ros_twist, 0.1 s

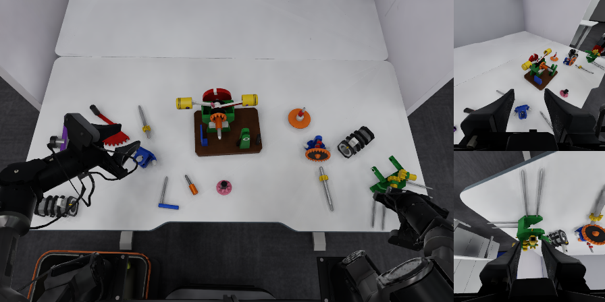R 202 -456 96, 60 -19 -78, 27 96 -2, 39. L 286 226 236, 66 -58 -48, -66 -75 0, 57. Camera -1 3 849, 39 -1 -92, 1 -100 2

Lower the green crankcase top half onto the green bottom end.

right_twist: {linear: {x: 0.000, y: 0.000, z: 0.000}, angular: {x: -0.03, y: -0.01, z: -0.02}}
right_gripper: {position: 0.041}
left_twist: {linear: {x: 0.000, y: 0.000, z: 0.000}, angular: {x: 0.00, y: 0.00, z: 0.00}}
left_gripper: {position: 0.058}
